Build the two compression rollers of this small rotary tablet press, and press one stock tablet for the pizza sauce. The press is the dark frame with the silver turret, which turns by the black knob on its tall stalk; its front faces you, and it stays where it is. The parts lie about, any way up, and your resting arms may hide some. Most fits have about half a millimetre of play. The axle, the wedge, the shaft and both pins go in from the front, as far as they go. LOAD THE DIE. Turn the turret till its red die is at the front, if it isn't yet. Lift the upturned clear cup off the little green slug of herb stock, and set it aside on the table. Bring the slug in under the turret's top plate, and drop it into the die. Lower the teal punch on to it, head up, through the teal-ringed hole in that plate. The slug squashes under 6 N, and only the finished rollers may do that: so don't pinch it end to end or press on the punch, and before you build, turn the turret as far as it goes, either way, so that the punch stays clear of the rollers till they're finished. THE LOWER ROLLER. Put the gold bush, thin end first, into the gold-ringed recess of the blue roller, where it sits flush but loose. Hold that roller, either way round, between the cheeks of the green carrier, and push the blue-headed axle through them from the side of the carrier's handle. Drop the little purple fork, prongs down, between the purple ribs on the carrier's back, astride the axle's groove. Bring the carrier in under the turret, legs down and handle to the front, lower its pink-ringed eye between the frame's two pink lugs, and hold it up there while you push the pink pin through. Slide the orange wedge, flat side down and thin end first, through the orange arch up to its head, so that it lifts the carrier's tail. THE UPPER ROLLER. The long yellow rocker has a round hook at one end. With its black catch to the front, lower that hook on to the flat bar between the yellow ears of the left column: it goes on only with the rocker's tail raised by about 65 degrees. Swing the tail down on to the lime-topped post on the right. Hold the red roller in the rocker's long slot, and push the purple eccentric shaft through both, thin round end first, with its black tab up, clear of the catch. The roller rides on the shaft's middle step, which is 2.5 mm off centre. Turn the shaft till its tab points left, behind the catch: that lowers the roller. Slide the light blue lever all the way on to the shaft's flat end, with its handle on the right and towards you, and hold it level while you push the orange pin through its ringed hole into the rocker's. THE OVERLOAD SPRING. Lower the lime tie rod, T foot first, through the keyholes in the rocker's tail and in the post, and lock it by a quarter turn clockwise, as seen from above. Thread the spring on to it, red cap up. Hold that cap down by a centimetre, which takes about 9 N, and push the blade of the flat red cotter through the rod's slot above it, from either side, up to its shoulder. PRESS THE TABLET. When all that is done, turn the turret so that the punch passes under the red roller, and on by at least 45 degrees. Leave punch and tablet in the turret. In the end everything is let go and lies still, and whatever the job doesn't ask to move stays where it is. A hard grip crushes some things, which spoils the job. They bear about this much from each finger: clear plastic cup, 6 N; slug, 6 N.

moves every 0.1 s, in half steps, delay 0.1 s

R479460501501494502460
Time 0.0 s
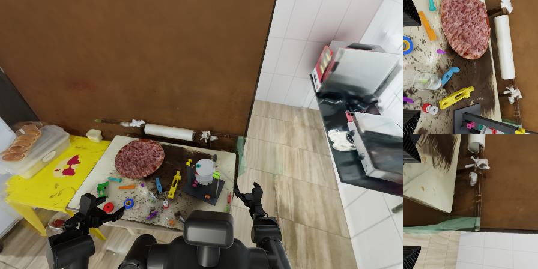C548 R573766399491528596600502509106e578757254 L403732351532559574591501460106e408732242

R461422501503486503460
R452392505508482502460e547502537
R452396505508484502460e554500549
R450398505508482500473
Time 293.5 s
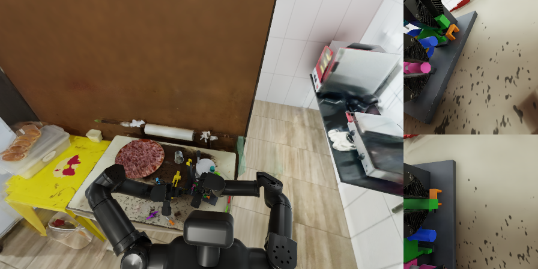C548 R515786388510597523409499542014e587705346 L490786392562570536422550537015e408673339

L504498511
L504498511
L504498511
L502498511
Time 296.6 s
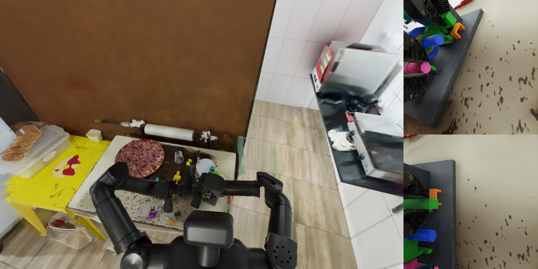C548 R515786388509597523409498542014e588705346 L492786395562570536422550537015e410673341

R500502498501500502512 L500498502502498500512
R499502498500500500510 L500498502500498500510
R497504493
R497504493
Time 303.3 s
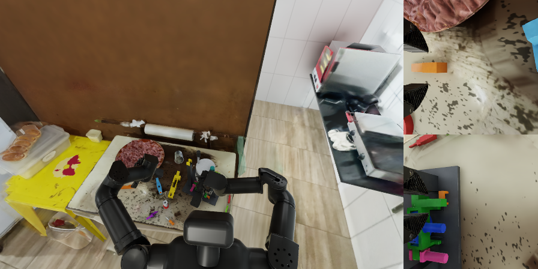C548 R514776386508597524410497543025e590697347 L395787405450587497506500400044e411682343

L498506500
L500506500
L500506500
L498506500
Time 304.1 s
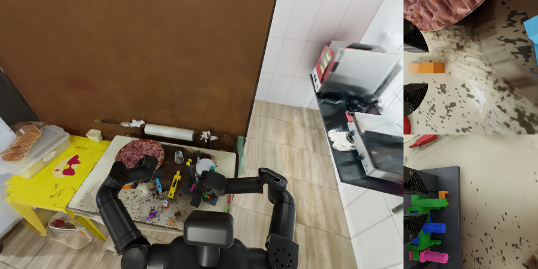C548 R514776386508597524410497543025e590697347 L395789405450586497506500400044e412684344

L498508500
L500506500
hold
hold
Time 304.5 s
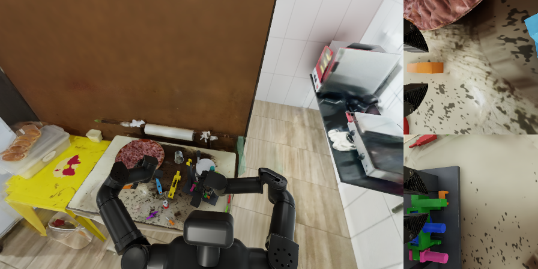C548 R514776386508597524410497543025e590697347 L394790405450586497506500400044e412684344

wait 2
L498506500
L496510499
L496512499
L498510500
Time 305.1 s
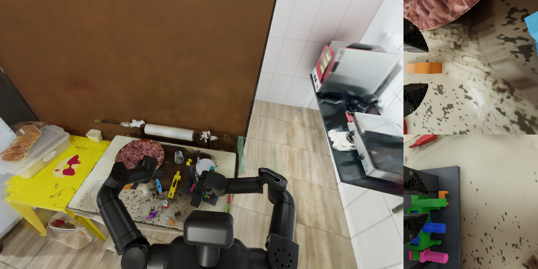C548 R514776386508597524410497543025e590697347 L394792405450587497506500400044e412685344

L498510500
L498510500
L498506500
L498506500
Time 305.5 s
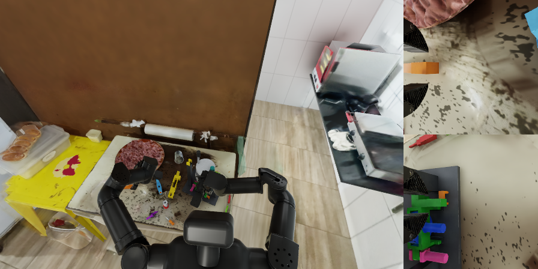C548 R514776386508597524410497543025e590697347 L393793405450587497506500400044e412686344

L498506500
L498506500
L498506500
L498506500
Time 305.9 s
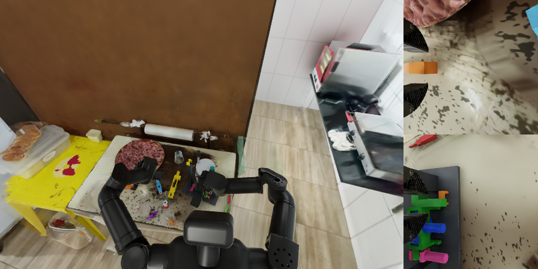C548 R514776386508597524410497543025e590697347 L393794405450587497506500400044e412687344

L498506500
L500506500
L500506500
L498506500
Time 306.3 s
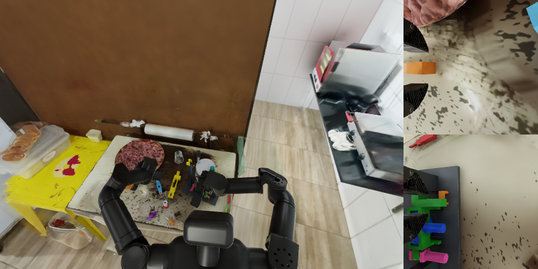C548 R514776386508597524410497543025e590697347 L393796405450587497506500400044e412688344

L498506500
L498506500
L498504500
L498502500502500500460
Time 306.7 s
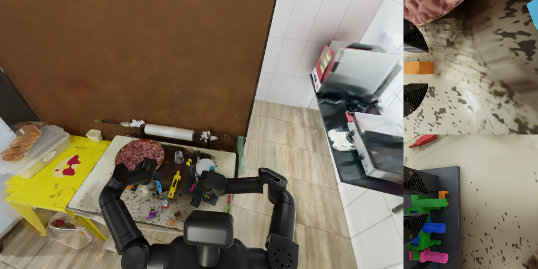C548 R514776386508597524410497543025e590697347 L392797405450587497506500400044e413689344

L500500500502500499460
L500500498500500500467
L498500500500500500483
L498500500500500500483
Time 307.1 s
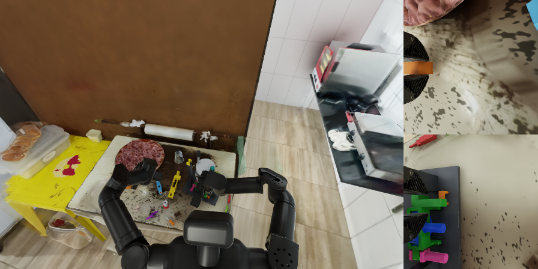C548 R514776386508597524410497543025e590697347 L392797405450587498506501400018e412688344

L498500500500500500483
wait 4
L500488500
L500476500
L501466504
L501468504
L499470504
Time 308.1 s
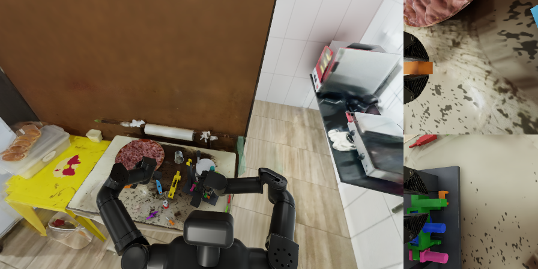C548 R514776386508597524410497543025e590697347 L392793405450587497505500400018e411686343

L500468502
L499466504
L501468504
L499480504
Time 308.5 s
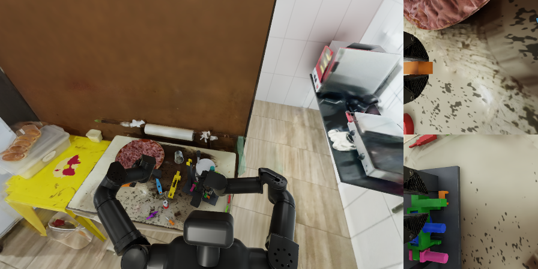C548 R514776386508597524410497543025e590697347 L392788405450587497505500400018e410682342

L499492504
hold
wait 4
R521490480502490499500
R542480462505480497500
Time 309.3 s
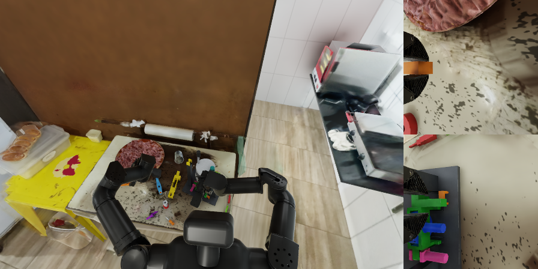C548 R514775385508597525409497541025e591696347 L392786405450587498505500400018e409681342

R555476455507476496500
R557474460505476495500
R560472464503476495500
R560468471503476497500
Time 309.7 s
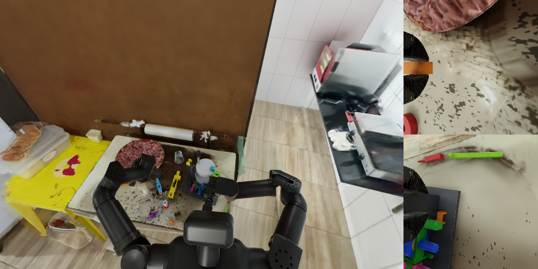C548 R524771377506596529403498525025e604692341 L392786405450587498506500400018e409681342

R570452473496474501500
R582438476491474504500
R558418517488484516500
R527412545482490525500
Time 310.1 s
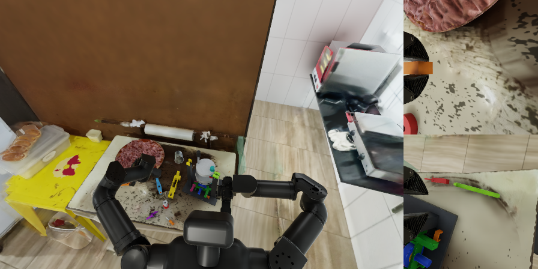C548 R538761370499597524400497506025e618685331 L392786405450587498505500400018e409681342

R512440546492498517500
R509476525
hold
hold
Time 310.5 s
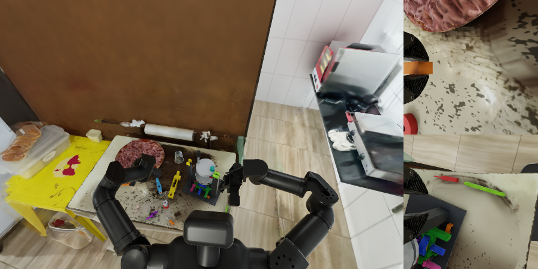C548 R540752376489598518401488504025e622681328 L392786405450587498505500400018e409681342

L504498501500502500490e502498500
L514496501500510502490e502494500
L531494501499520506490e504486501
L548494499499530506490e506480501
L561490496498538508490e506474501
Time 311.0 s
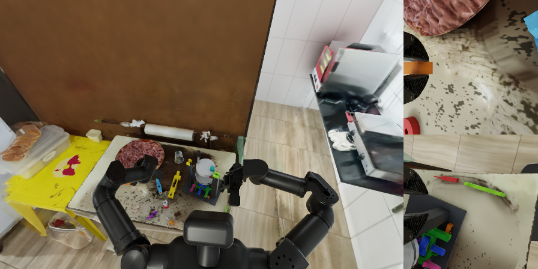C548 R540752376489598518401488504025e622681327 L396785406448585503496500400018e410679342

L570486490498544508490e508470500
L582486482498548508490e508464500
L589486471498552508490e509462498
L596486459497556505490e509458496
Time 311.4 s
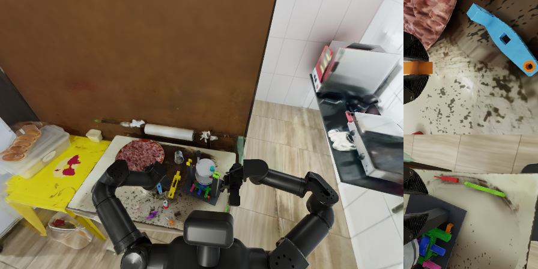C548 R540752376489598518401488504025e622681327 L411782404446582520464499407018e412673342

L597486442495556503490e508456494
L596484432496554499490e508456492
L594484421497550497490e509456490
L588480412495548497490e509458490
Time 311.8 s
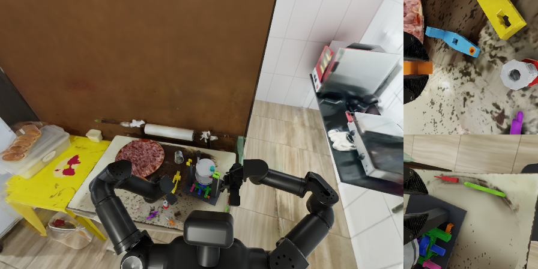C548 R540752376489598518401488504025e622681327 L431778394457582538431497428018e413665341

L581482406493544494490e509462490
L571482408493538494490e507466489
L560482411493532494490e507470489
L547484423493526494490e506476491
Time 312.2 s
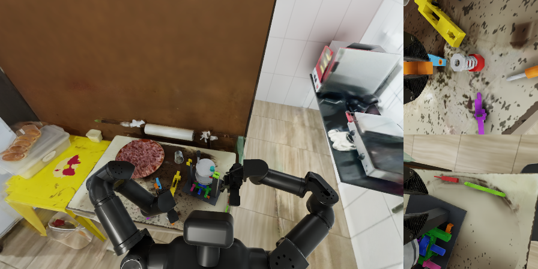C548 R540752376489598518401488504025e622681327 L448774376473585546413498452018e415657339

L534488442495518495490e504482493
L521492464497510497490e503490497
L508498483e500496498
L501500494
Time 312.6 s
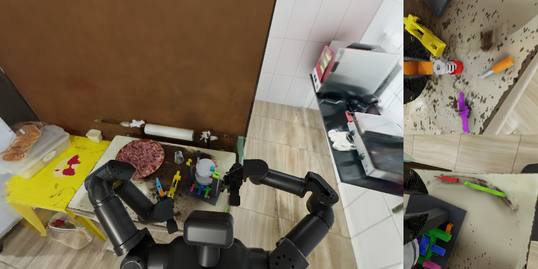C548 R540752376489598518401488504025e622681327 L454772367481587546408500462018e416654338

hold
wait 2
L511504496500506500490
L522510495500510500490
L526514494500512500490
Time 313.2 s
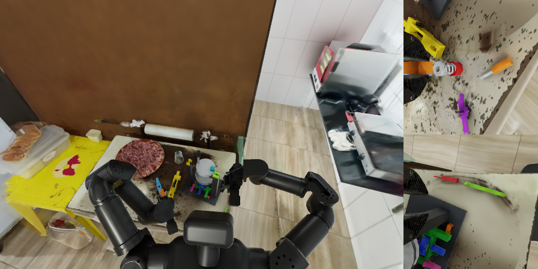C548 R540752376489598518401488504025e622681327 L455772366482586547407500464018e417654338

L528514492498514500490
L528514494498514500490
L530514495500512500490
L530514495500512500490
